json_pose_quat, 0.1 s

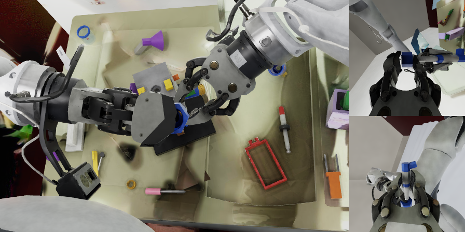R 287 -74 332, -49 77 -41, -66 -64 -40, 20. L 245 -82 426, -9 -97 -21, 40 16 -90, 27. Camera 105 -205 847, 31 25 -92, 11 -97 -23
{"right": {"position": [0.287, -0.074, 0.332], "rotation": [0.361, -0.808, 0.229, 0.406], "gripper": 0.020}, "left": {"position": [0.245, -0.082, 0.426], "rotation": [0.095, 0.187, 0.755, -0.622], "gripper": 0.027}}

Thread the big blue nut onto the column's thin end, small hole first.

{"right": {"position": [0.287, -0.074, 0.333], "rotation": [0.364, -0.805, 0.227, 0.409], "gripper": 0.000}, "left": {"position": [0.246, -0.082, 0.414], "rotation": [0.088, 0.176, 0.768, -0.610], "gripper": 0.000}}
